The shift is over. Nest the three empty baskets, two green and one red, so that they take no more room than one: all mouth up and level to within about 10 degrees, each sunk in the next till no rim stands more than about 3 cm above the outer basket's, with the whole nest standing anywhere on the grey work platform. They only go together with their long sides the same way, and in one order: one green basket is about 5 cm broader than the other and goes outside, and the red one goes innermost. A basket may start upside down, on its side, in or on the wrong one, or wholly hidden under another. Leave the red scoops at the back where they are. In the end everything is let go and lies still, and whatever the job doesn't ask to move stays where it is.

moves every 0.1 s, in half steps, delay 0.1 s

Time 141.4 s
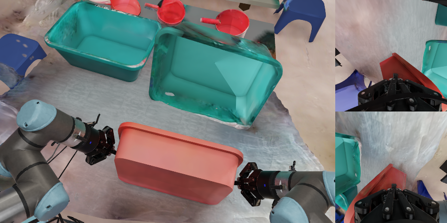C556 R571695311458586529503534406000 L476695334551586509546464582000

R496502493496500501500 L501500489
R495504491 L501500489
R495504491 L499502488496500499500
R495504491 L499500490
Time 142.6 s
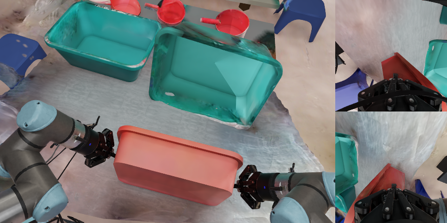C556 R571696309458587527503531405000 L476696331550586506546468583000

R496504495 L500502494
R497502497 L501502496
R497502497
R497502497
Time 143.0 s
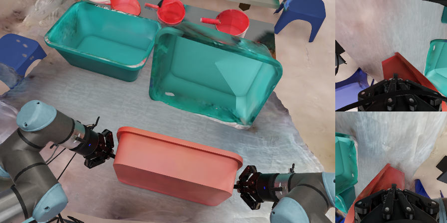C556 R571696308458587526503530405001 L476696331550586505546468583000

R497502497
R498502499
R498502499
R498502499
R498502499
R498502499
R498502499
R498502499
R501502498 L495500497
R507502496 L491500498
R513502494 L485498500
R519500493 L480498503
R527496492498500501514 L473494506501500502514
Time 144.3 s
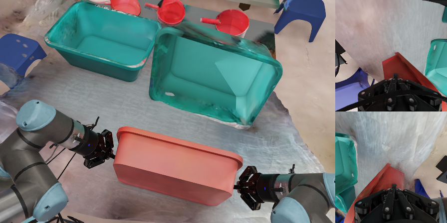C556 R571696308457586526503530405001 L475696331550586504546469583000

R531492491498500501506 L471492506500500500505
R531490493498500501506 L471492506500500500505
R529490494498500501518 L473490506500500500518
R529490494500500500507 L473490506500500500511
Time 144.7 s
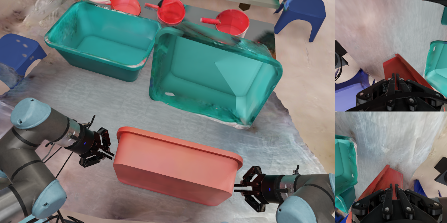C556 R574696307457586526503530405010 L472695331550586504546469583008

R527490494500500500511 L474488505500500500509
R525490493500500500512 L476490505500500500513
R523490494500500500525 L478490504500500500528
R521492494500500500522 L480490503500500500522
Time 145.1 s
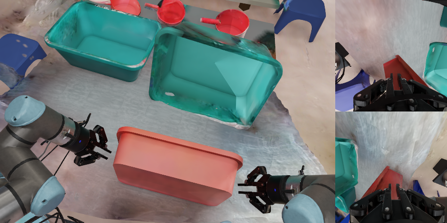C556 R577695306457586526503530405018 L469694332550586504546469583018

R519492495500500500522 L483490505500500500522
R518492497500500500522 L485490504500500500522
R518492497500500500509 L487492504500500500512
R516494498 L488492501
